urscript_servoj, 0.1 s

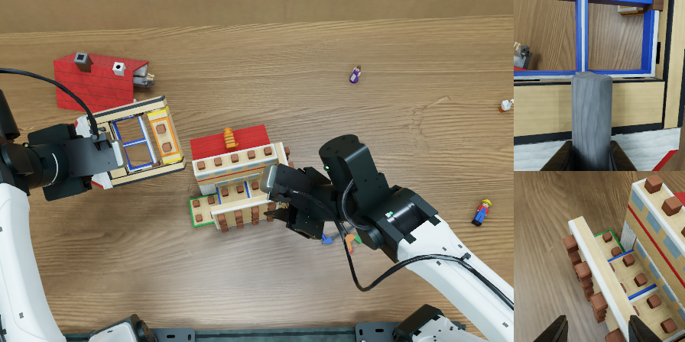R joints 33 71 50 -28 -31 -31, 229 1 191, 18 73 -66, 97 -25 -1, 33. L joints 22 80 82 -72 25 97, 300 293 254, 45 -27 -85, -89 -22 -40, 18. Camera 34 36 906, 34 -1 -94, -3 -100 0
servoj([0.5841, 1.2383, 0.8653, -0.4841, -0.5475, -0.5421]) # right
rq_move(162) # right
servoj([0.3770, 1.3953, 1.4304, -1.2526, 0.4304, 1.7002]) # left
rq_move(204) # left

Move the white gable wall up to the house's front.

servoj([0.3085, 1.4096, 1.5342, -1.4204, 0.3152, 1.6338]) # left
rq_move(255) # left
